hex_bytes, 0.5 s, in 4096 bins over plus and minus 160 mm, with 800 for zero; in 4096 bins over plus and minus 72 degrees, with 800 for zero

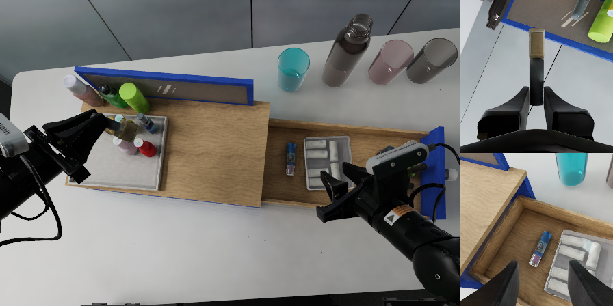R 147 597 92, -40 69 61, 91 21 36, 38. L -237 460 155, 63 29 72, -76 44 48, 16. Camera 780, -7 97 22, 100 7 0

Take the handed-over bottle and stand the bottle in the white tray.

577D706F15C986893AAF3A73B586BB6B389D9F4E7F
